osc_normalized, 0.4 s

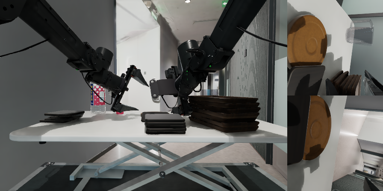R 603 -101 70, 86 25 -45, 43 13 89, 88. L 615 6 78, 48 -77 -42, 15 -40 90, 88. Camera -34 -10 107, 100 1 -4, 1 -100 0

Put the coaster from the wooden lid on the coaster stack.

[-0.060, 0.012, -0.098, -0.037, 0.105, 0.013, -1.00, -0.092, -0.021, -0.111, 0.043, 0.154, -0.015, -1.00]
